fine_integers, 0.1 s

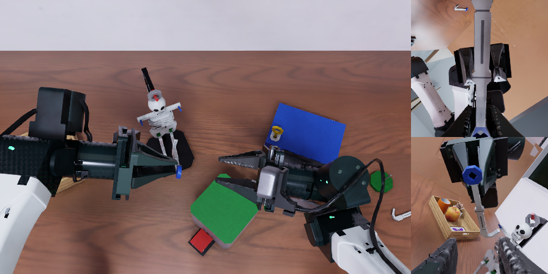R 267 -30 285, 14 99 7, 82 -16 54, 34. L 268 60 307, 4 -95 -32, 73 -19 65, 6. Camera 74 -4 803, 44 1 -90, 0 -100 -1
26741,-2957,28517,-9750,-15248,-17662,3367,26765,5956,30669,17551,7945,-5251,614

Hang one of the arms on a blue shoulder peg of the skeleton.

26779,-2960,28549,-9738,-15242,-17672,3414,25239,3227,31983,17193,8899,-6314,0
